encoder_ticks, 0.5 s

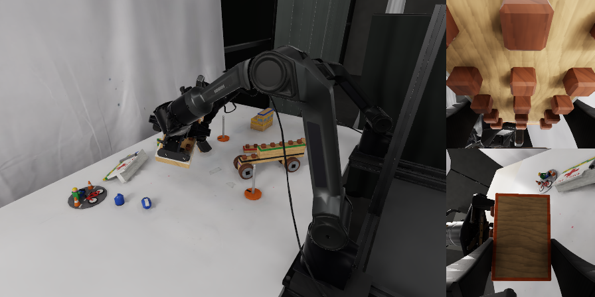R joints 25 141 -117 80 54 -36, 474 111 184, 14 94 -31, 42 -34 -84, 63. L joints 8 110 -69 -80 51 -52, 458 180 177, 52 -70 -48, 85 48 23, 95. Camera -47 715 497, 50 -73 -47, -83 -56 0
2336,3652,717,2962,2666,1639,63,2140,3299,1265,1139,2633,1455,95

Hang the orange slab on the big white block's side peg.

2336,3654,715,2962,2666,1640,81,2141,3297,1265,1139,2632,1450,55
